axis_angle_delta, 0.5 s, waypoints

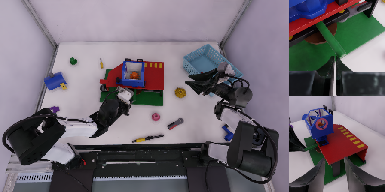R 299 -225 251, 51 85 13, 86 -52 -1, 33. L 281 41 83, 77 -56 -31, -59 -81 -2, 0. Camera -89 -10 837, 47 -2 -88, -2 -100 1

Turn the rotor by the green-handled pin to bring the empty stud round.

right position: 0.0 0.0 0.0; rotation: -0.67 -0.65 0.36 0.3; gripper: 3.2
left position: 0.9 -4.2 0.6; rotation: -0.04 -0.05 1.00 32.7
